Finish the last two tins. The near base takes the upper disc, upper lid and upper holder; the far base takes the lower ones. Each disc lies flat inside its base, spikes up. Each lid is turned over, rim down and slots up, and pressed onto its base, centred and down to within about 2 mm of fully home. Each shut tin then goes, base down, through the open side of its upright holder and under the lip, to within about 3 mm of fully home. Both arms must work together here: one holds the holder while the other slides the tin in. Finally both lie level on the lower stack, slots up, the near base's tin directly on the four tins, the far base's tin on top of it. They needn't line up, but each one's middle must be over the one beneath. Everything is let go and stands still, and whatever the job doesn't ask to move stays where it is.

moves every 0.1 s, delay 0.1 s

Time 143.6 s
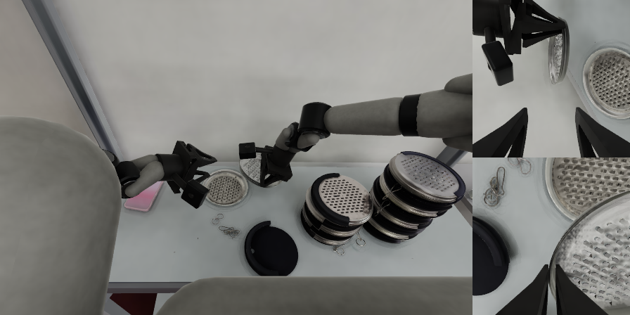C545 R521633354467594490496510599007e582535303 L486608349572550549461587469043e411542263

R496484499504482506495
R495485498503482507495
R497485498503482506495
R498485500504482506495
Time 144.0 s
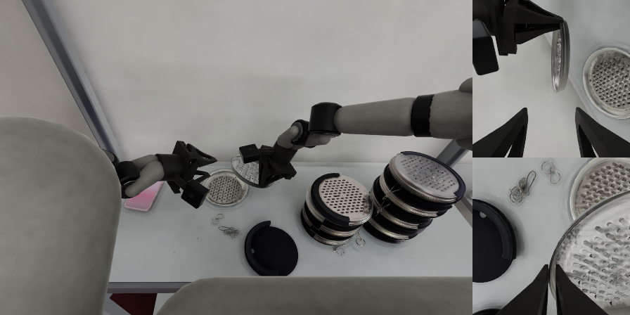C545 R519629350463591481469507595007e585534301 L486608349572550549461587469043e411542263

R498485501504483506495
R500489503503490504495
R500490503503491503495
R499490502503489504495
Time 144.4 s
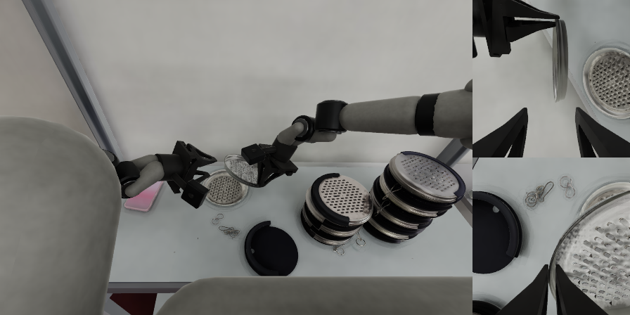C545 R518626348461589475450502587006e586534301 L486608349572550549461587469043e411542263

R498489502503489504495
R498489501503489504495
R497489501503488505495
R497488501503488505495
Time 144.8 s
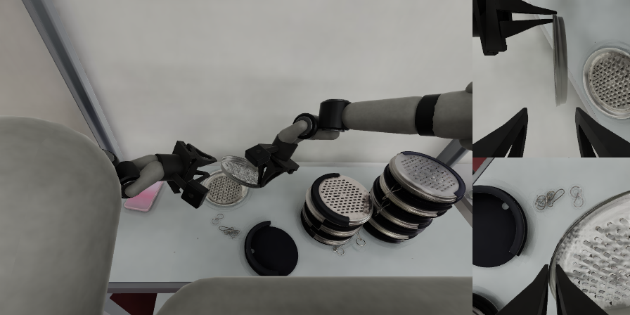C545 R518624347461587470437498578006e586535301 L486608349572550549461587469043e411542263

R498491502502494503495
R498493504
R498494505
R498494505
